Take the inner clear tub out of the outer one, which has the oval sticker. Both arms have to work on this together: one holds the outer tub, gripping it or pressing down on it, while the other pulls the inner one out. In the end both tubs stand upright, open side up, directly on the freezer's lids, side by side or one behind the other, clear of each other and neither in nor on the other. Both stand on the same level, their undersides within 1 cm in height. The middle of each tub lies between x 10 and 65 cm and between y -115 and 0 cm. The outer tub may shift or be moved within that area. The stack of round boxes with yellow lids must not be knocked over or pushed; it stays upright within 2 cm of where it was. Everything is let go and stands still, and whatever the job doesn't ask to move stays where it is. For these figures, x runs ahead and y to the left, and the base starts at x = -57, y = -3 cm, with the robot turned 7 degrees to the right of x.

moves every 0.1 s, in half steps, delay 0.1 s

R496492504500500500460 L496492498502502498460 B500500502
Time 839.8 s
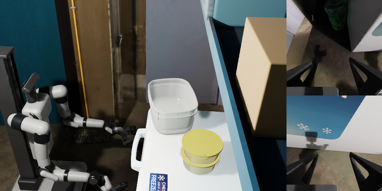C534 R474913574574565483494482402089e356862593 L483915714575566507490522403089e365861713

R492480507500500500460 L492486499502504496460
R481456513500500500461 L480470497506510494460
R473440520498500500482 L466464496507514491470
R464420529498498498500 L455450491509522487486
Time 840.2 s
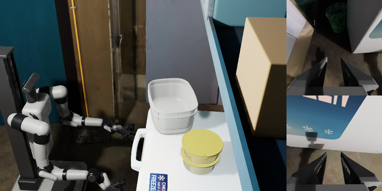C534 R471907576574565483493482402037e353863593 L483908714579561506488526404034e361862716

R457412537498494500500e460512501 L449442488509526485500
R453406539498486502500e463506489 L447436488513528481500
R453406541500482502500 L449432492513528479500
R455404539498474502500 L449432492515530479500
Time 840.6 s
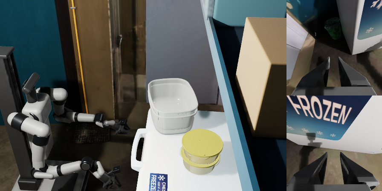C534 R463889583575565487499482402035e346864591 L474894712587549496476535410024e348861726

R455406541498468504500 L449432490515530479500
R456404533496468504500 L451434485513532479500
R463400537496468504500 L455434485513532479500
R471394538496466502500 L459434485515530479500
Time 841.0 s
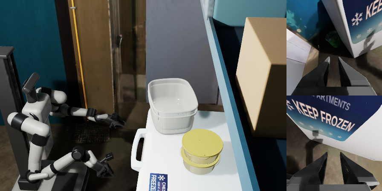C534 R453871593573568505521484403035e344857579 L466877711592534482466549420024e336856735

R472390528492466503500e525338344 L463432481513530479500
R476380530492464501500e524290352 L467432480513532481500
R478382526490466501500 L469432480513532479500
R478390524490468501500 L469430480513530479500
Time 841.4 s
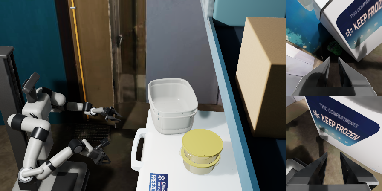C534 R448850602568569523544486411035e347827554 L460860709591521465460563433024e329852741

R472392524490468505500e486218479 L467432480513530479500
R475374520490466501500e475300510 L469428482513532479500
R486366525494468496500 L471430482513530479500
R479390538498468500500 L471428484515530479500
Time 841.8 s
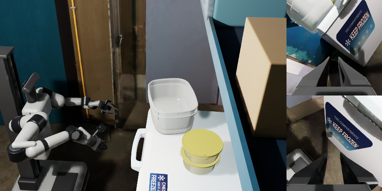C534 R443830608559572536564485425035e346782547 L454843705585510448460575448024e326849743

R474398536498468502500 L471430486515530479500
R476396534496468502500 L473428488512530477500
R478394532496468502500 L475424488512530477500
R481394539500468502500 L475420488514528477500
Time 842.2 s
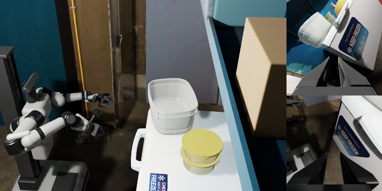C534 R437810616546574548581487443035e344774549 L448828703573502432463586463024e327847745

R479394540500468502500e531496510 L475418486514528475500
R477390544502466500500e533484516 L475420486514530475500
R475390542500468500500 L475420490514530475500
R475392542500468502500 L475418488516530475500
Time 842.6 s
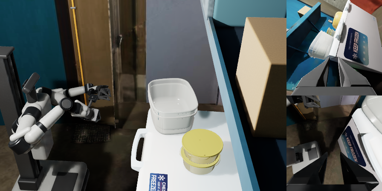C534 R432789624531575558593490463035e351773551 L443811700557497418473594478024e334843749

R475394542500466502500 L473418486516530475500e548450533
R475392542500466502500 L473418486514528475500e548444533
R473394542498466500500 L475422488514526477500
R475404540498470500500 L477432490513524481500
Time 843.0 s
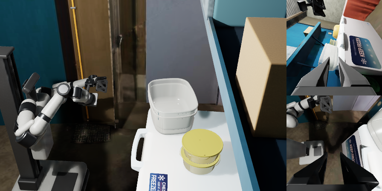C534 R428769631514576563599494485035e358767556 L437794698539496408487599491024e343834754

R477414538500472500500 L481438489513522483500
R482434529500478500500 L485456489511516487500
R486448523500482498500e494458530 L487464491507514489500
R491466515500488498500e483460521 L492480495506510494500
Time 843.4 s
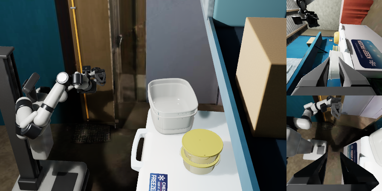C534 R424754637502576565600495503035e363760563 L434782696527499404498600498024e350825758

R493472509500494498500 L496488496504506496500
R492482505 L496496496
R496494502
L500504500
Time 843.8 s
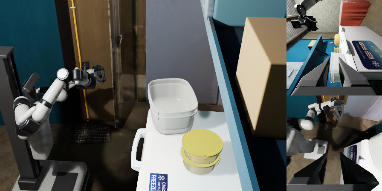C534 R423750639500576565600495507035e361756566 L433779696523499403501600500024e352822759

L500504500
hold
hold
hold
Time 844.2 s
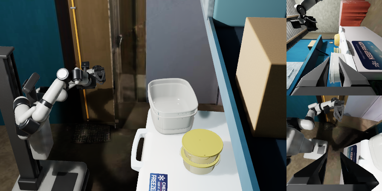C534 R423750639500576565600495507035e361756566 L433780696523500403501600500024e353822759

hold
B505501500
B510501500
B515502501
B518502501
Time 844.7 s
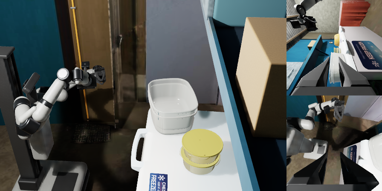C534 R424750639499576565600494507035e362755566 L434780696523500403501600500024e354822759

B519503501
B519503501
B519503502
B519503502
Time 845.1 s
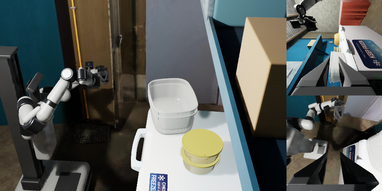C534 R429750639499576565600494508035e367755566 L438780696523500403501600500024e358822759

B519503502
B519503501
B519503501
B519503501
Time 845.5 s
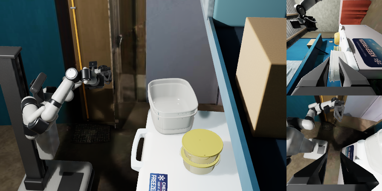C534 R434750640499576565600494508035e372755566 L443780696523500403501600500024e363822759

B519503501
B519503502
B519503502
B519503502
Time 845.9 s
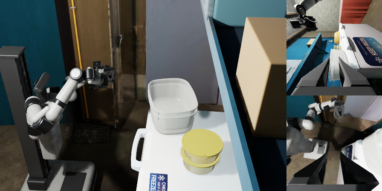C534 R439750640499576565600494508035e378755566 L448780697523500403501600500024e368822759

B519503501
B519503501
B519503501
B519503502
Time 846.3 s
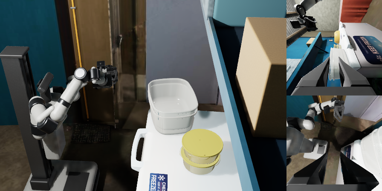C534 R444750641499576565599494508035e383755567 L453780697524500403501600500024e372822759

B519503502
B519502502
B519502501
B519503501
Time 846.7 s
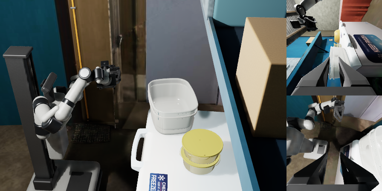C534 R449750641499576565599494509035e388755567 L458780698524500403501600500024e377822760

B519503501
B519503502
B519503502
B519503502
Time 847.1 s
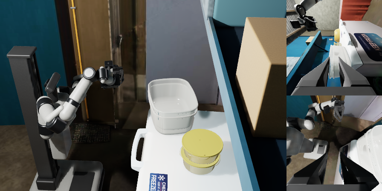C534 R454750642498576565599494509035e394755567 L463780698524500403501600500024e382822760

B519503501
B520503501
B520503501
B520503502
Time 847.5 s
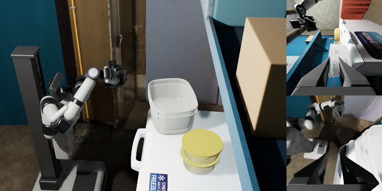C534 R459750642498576565599494509035e399755568 L468780699525500403501600500024e387822760

B519503502
B519503502
B519503501
B519503501
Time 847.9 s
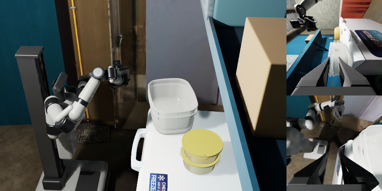C534 R464750643498576565599494510035e404755568 L473780699525500403501600500024e391822760

B519503501
B519503502
B519503502
B519503501
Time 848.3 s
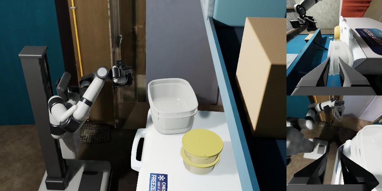C534 R470750643498576565599494510035e410755568 L478780700525500403501600500024e396822761

B519503501
B519503501
B519503502
B519503502
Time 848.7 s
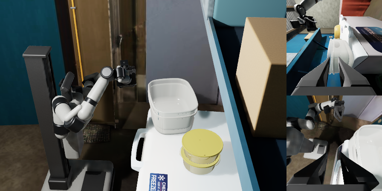C534 R475750644498576565599494510035e415755569 L483780701525500403501600500024e401822761

B519503502
B519503501
B519503501
B519502501
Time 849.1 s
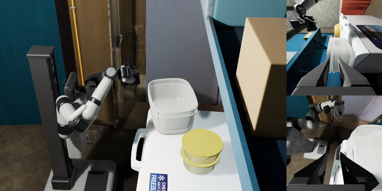C534 R480750644497576565599494510035e420755569 L488780701526500403501600500024e406822761

B519502502
B519503502
B520503502
B520503501
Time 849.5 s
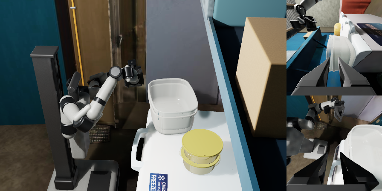C534 R485750645497576565599494511035e426755569 L493780702526500403501600500024e410822762

B520503501
B519503501
B519503502
B519503502
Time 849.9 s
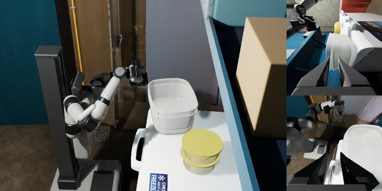C534 R490750645497576565599494511035e431755570 L498780702526500404501600500024e415822762

B519503501
B519503501
B519503501
B519503502
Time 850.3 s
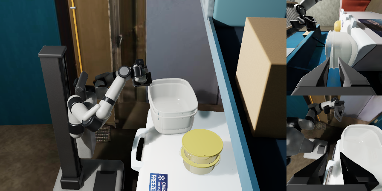C534 R495750646497576565599494511035e436755570 L503780703527500404501600500024e420822762

B519503502
B519503502
B519503502
B519503501
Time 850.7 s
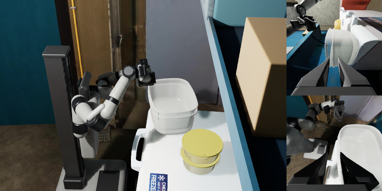C534 R500750647497576565599494512035e442755571 L508780704527500404501600500024e425822763

B519503501
B519503501
B519503501
B514502501
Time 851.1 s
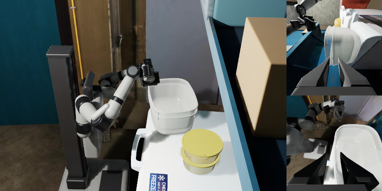C534 R505750647497576565599494512035e447755571 L513780704527500404501600500024e429822763

B510501501
B505501501
hold
hold
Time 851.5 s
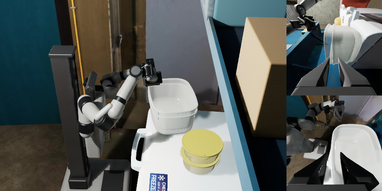C534 R508750647496576565599494512035e450756571 L515780704527500404501600500024e432821763

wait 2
R498520500 L504500484
R496540500 L505500466502498500500
R496562500 L509498450
R498564498e478514479 L509496450
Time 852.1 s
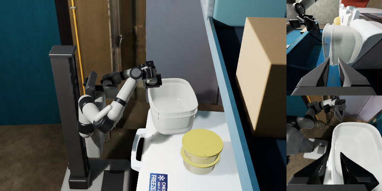C534 R508755648496576565599495512035e449757569 L516780700528501404500600502024e433821763

R496556498e476508483 L509498456
R496538498 L505496470
R496528500 L505496476
R498528500498498500500 L510498480
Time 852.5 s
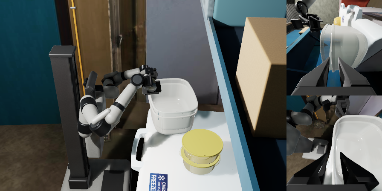C534 R507765647496576565599495512035e445759566 L517780693528501404501600501024e435820764

R498528502 L508500478
R498524502 L506496482
R498522502 L504496484
R498518502 L504498488
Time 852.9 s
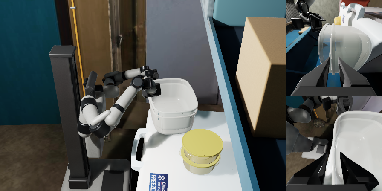C534 R507769647496577564599495513035e445760565 L519780689528501404501600501024e436818764

R498518502 L506500488
R498520502e488500496 L506500488
R498518502e488498496 L504498488
R498508502500500498464 L502496492500498500475
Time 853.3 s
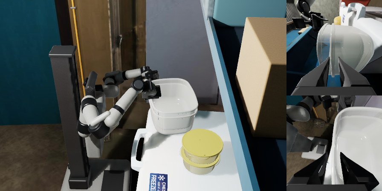C534 R507773647495577564599496513035e444761564 L519780687528501404500600501024e437817764

R498498502500500496464 L502498496500498500475
R496498504500498498479 L502502498500498500488
R496498504500498498490 L502502500500500500488
R498498504500500498490 L500502500500500500488
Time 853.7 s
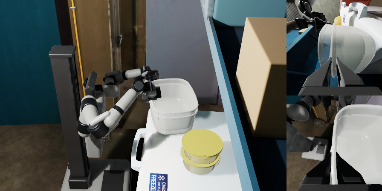C534 R507774647495577564599496512011e443761564 L520779686528500404500600500013e437817764

R498498504500500498490 L500504500
R498498502
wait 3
R498492502
R498486502502500498490
R498466500502500496490
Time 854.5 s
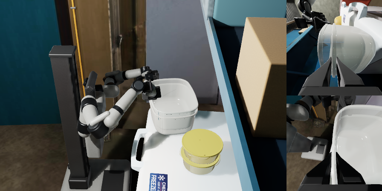C534 R507773647496577564599495512011e443760564 L520779686528500404501600500013e437817764

R500450500
R500428500
R500418502
R500404502
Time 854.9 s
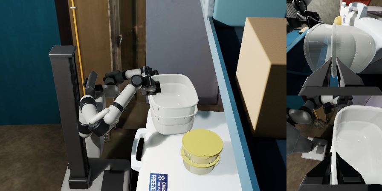C534 R507763647497576565599494513011e444758566 L519779686528500404501600500013e437817764

R500396502
R502396502
R500402504
R500428504e430416570
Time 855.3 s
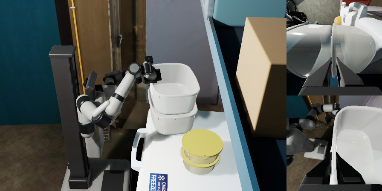C534 R507744647496576565599494513011e446750574 L519779686528500404501600500013e437817764

R494442500500500494490
R490454504500498490490
R492474504500498494490
R500496502
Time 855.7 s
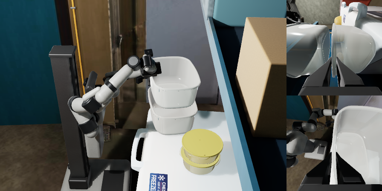C534 R506735648498576565599492513011e435739585 L519779686528500404501600500013e437817764

R504502496e510506494
R504498494e510508490
R502498494
R504502494
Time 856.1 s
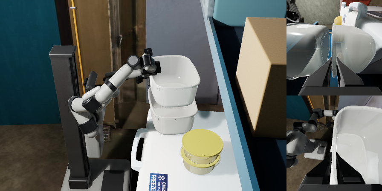C534 R506735648497576565599492513011e435739585 L519779686528500404501600500013e437817764

R502500496
R500494500e506504494
R498494504e508506492
hold
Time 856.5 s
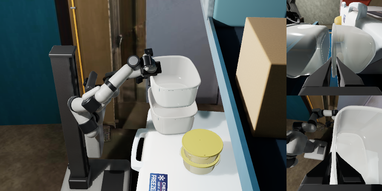C534 R507735648498576566599491513011e435738585 L519779686528500404501600500013e437817764

R504508496
R502504498
Re504504494
R496492502e506504492
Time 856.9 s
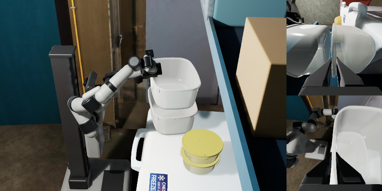C534 R507737647497576565599494511011e435738585 L519779686528500404501600500013e437817764

R496494502e508506492
R502506498
R506508494
Re506504494
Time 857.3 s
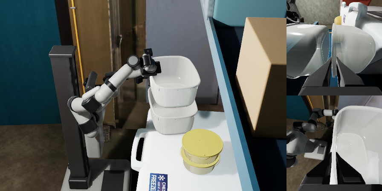C534 R507736647497576565599493512011e435738585 L519779686528500404501600500013e437817764

R494490504e508506492
R496494504e508506492
Re508506492
R500504500e510506492
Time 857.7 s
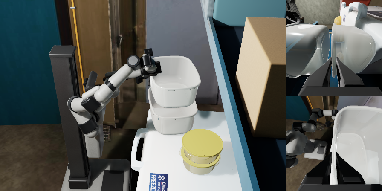C534 R507735647498576565599492512011e434738586 L519779686528500404501600500013e437817764

Re510506492
R504504496
R504502494
Re506504494
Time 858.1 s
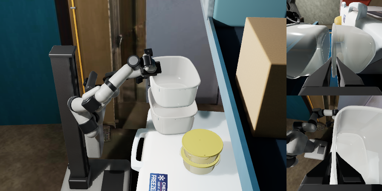C534 R507736647497576565599493512011e435738585 L519779686528500404501600500013e437817764

R496494504e510506490
R496496504e510506492
R502506498
R506508494
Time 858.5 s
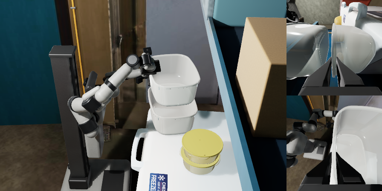C534 R506735648498576565599492513011e435738585 L519779686528500404501600500013e437817764

R502496500e506504494
R494490504e506504492
R498504500
R504508496
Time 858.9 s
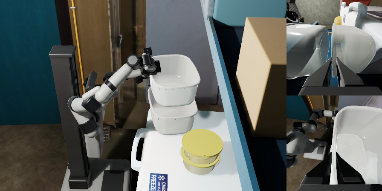C534 R506735648498576565599491513011e435738585 L519779686528500404501600500013e437817764

hold
R498492502e508504492
R496494504e508506492
Re508506492
